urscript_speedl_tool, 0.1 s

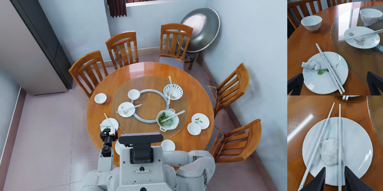R -120 1372 389, -51 74 44, 67 2 74, 27. L -269 1280 516, -5 37 93, 100 2 4, 89. Camera 1459, 0 83 56, 100 0 0

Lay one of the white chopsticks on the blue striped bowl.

speedl(in_tool([0.005, -0.003, 0.000, 0.00, 0.00, 0.00]), a=5) # right
rq_move(177) # right
speedl(in_tool([0.000, 0.000, 0.000, 0.00, 0.00, 0.00]), a=5) # left
rq_move(2) # left
